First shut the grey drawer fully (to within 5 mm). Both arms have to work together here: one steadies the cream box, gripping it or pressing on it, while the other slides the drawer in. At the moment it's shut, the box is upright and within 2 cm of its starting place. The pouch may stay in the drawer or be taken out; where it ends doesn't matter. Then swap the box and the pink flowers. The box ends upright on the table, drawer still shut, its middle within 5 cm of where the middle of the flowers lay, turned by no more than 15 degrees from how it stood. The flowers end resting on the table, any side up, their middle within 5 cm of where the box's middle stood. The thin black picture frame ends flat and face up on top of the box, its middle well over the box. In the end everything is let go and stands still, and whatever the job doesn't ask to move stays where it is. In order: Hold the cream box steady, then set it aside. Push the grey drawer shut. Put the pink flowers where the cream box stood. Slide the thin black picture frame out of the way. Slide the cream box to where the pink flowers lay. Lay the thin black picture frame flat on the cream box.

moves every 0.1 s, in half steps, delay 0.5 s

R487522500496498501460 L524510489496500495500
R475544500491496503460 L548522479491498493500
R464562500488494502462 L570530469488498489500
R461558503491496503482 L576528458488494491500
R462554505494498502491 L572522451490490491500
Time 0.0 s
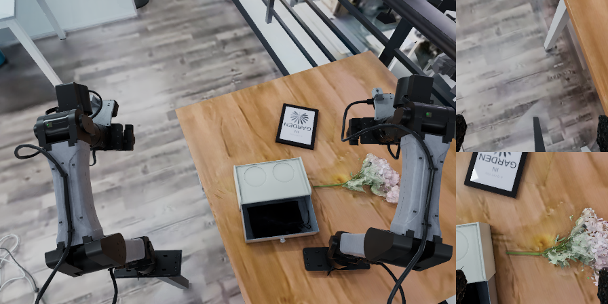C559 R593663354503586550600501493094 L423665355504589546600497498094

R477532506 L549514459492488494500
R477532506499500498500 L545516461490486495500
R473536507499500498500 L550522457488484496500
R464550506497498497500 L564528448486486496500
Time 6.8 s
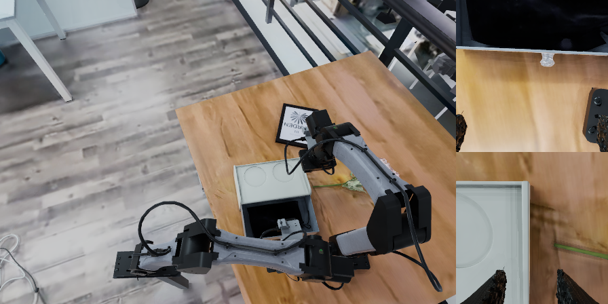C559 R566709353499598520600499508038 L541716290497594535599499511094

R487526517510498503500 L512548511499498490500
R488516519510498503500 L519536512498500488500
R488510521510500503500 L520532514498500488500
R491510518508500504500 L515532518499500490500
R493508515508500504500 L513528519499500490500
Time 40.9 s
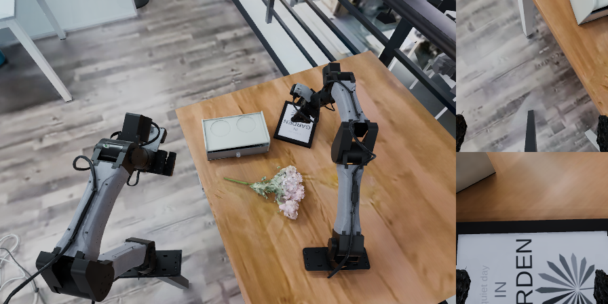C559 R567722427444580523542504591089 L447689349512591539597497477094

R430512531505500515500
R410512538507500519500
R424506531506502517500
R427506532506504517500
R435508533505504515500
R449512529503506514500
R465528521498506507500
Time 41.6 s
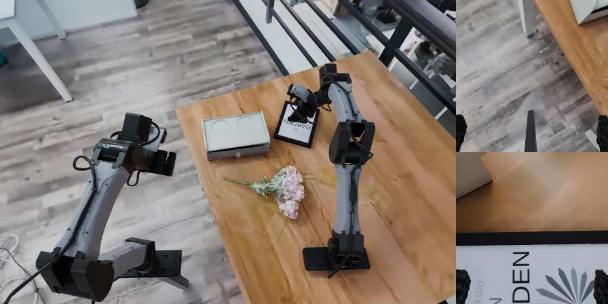C559 R561725430441577523540503591089 L447689349512591539597497477094

R472532512496504501500
R481526511
R488526508499504496500
R493524505498504494500
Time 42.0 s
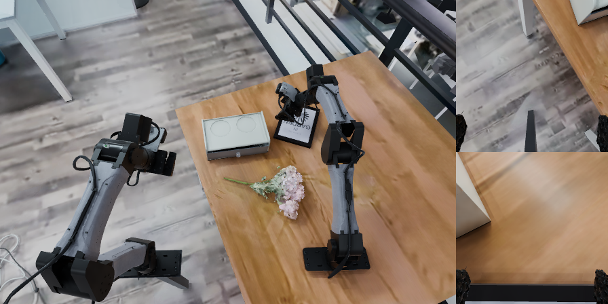C559 R551727434436573525539503592089 L447689349512591539597497477094

R498520505499504492500
R499526503497504491500
R499528503497504491500
R501526502497504491500
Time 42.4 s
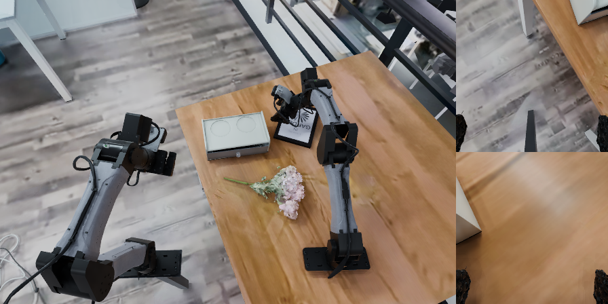C559 R548733435435572524539505592089 L447689349512591539597497477094

R501522502497504491500
R501520502499504490500
R501516502499504490500
R498514501497504492500
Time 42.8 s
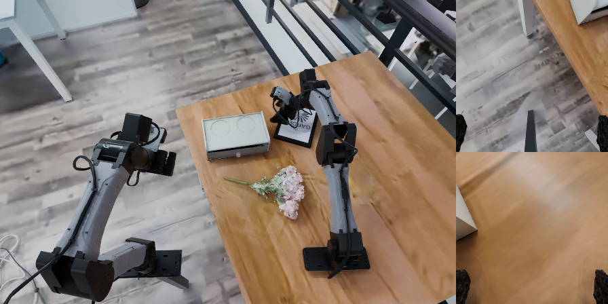C559 R548735435437574524540504592089 L447689349512591539597497477094

R497512499498502494500
R497510499498502494500
R498508501498502494500
R498508501498504494500
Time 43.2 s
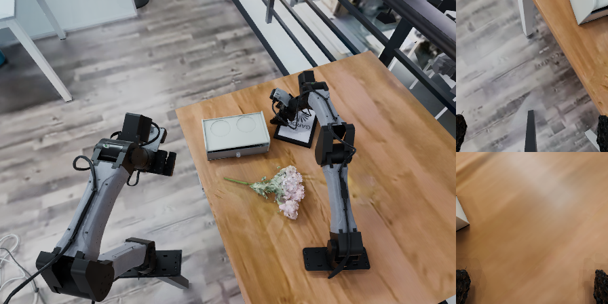C559 R548737435439575524540504591089 L447689349512591539597497477094

R497508499
R499506496
R501504497
hold
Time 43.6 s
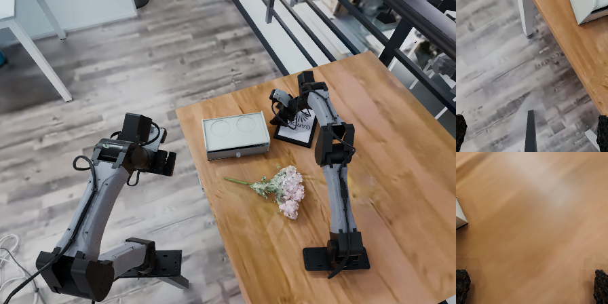C559 R548738435439576524540504591089 L447689349512591539597497477094

hold
hold
hold
R503500497
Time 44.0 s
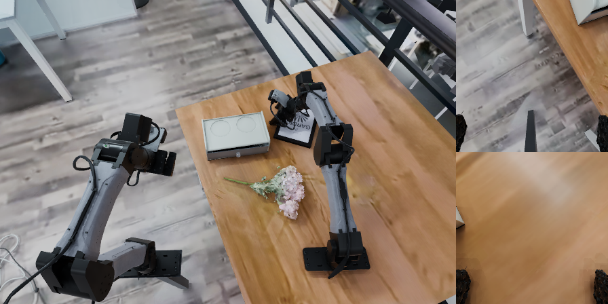C559 R548739435441577524541503591089 L447689349512591539597497477094

R502500495
R502500495
R502500495
R503498497
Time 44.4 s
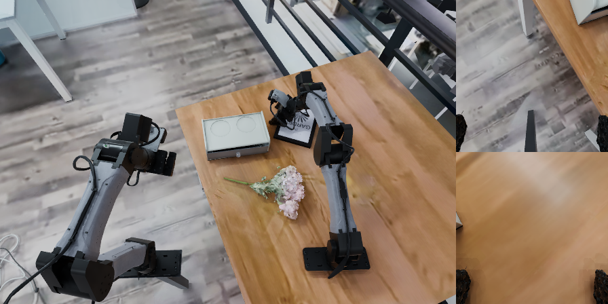C559 R548739436441577524541503591089 L447689349512591539597497477094

R503500497
R511498494
R520500491
R530500487497500497500
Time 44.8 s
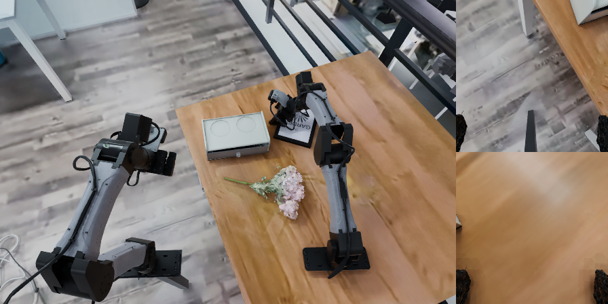C559 R548739436441577525541502591089 L447689349512591539597497477094

R542500487495502493500
R560500485493506486500
R578500481491510480500
R599502474486516471500
R614504468481518464500
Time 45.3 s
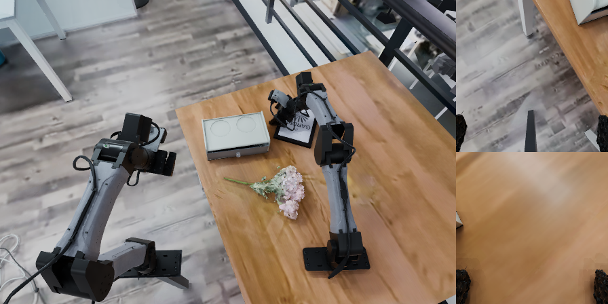C559 R548739435441577525541502591089 L447689349512591539597497477094

R620504462478520461500
R623506457476520462500
R599504463480516469500
R598502459483516476500
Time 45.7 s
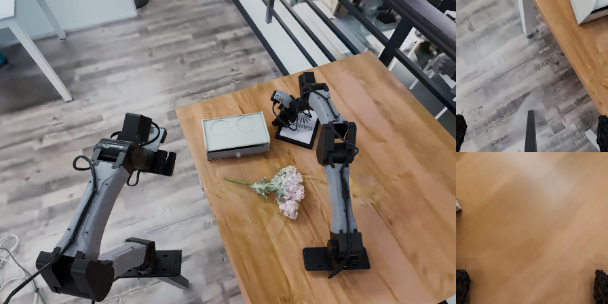C559 R552739434444579525543502590089 L447689349512591539597497477094

R600502454488518483500
R587502459489516487500
R594502465494518489500
R594502473497518492500
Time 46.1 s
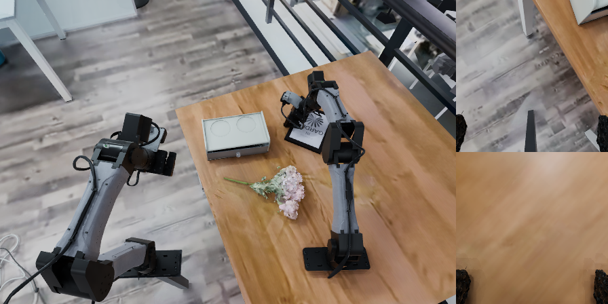C559 R566738431458588524551501586089 L447689349512591539597497477094

R576502475500514494500
R584502474500516494500
R591502470501516496500
R576502475501514496500
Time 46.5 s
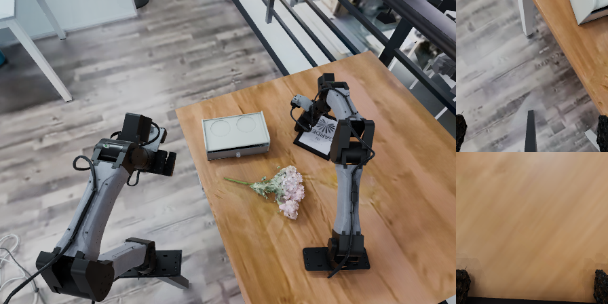C559 R579738424466592521559503581089 L447689349512591539597497477094

R583502471501514496500
R586502467502516495500
R570502471500512494500
R579502466500514494500
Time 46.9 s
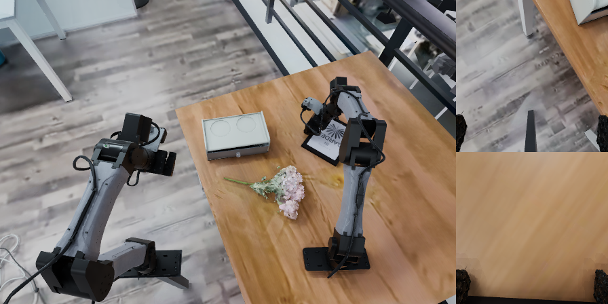C559 R588738419468592523565503576089 L447689349512591539597497477094

R584502462500516494500
R570502465500512494500
R579502459500514494500
R582502456500514494500
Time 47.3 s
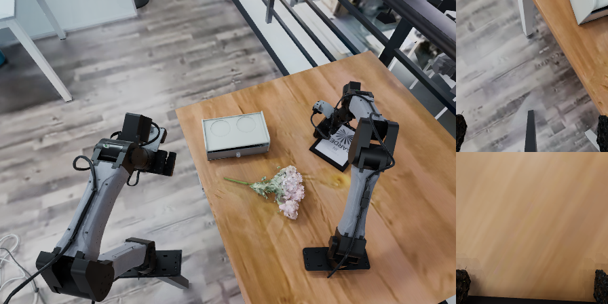C559 R597738414470592525570504572089 L447689349512591539597497477094

R567502461501512496500
R574502457501512496500
R576502452500514494500
R562502459500510494500
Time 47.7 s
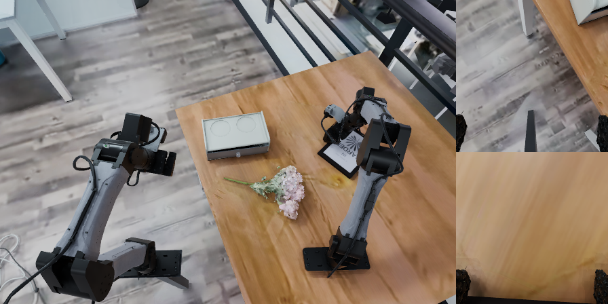C559 R606738408472592527575503566089 L447689349512591539597497477094

R568502453498512494500
R572502447500514494500
R562502453500510494500
R567502444498512494500
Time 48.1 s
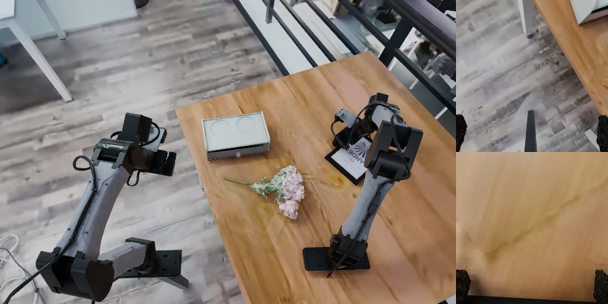C559 R615738401474592530580503559089 L447689349512591539597497477094

R569502442498510494500
R555502451498508494500
R558502441498504494500
R560502434498502494500
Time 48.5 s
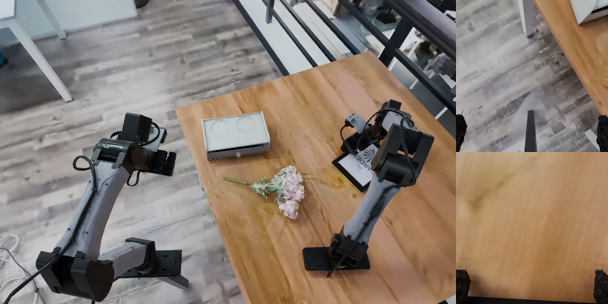C559 R623738393477592532585503553089 L447689349512591539597497477094

R550502442500498494500
R553502435498498494500
R554502430498494494500
R543502442498492494500
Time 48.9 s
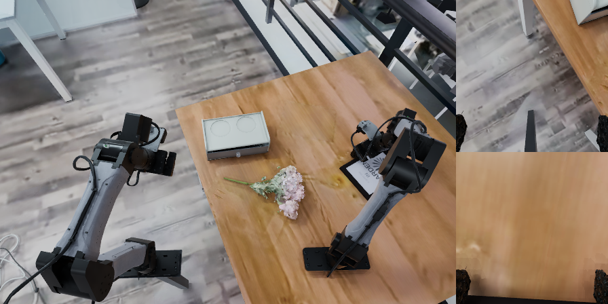C559 R630738387479592533588504547089 L447689349512591539597497477094

R546502433498492494500
R547502424496492495500
R538500434496490495500
R542500426496492495500
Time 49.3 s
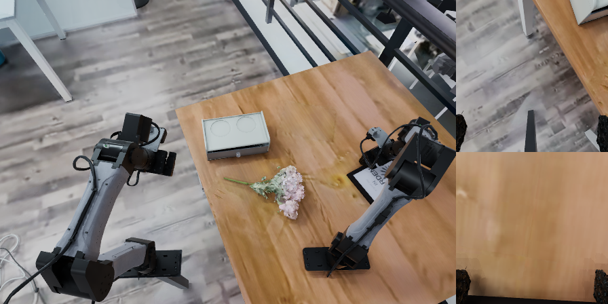C559 R637738378480592534590503544089 L447689349512591539597497477094

R540500420495490498500
R530500430495490498500
R535500424495490498500
R535500420495488498500
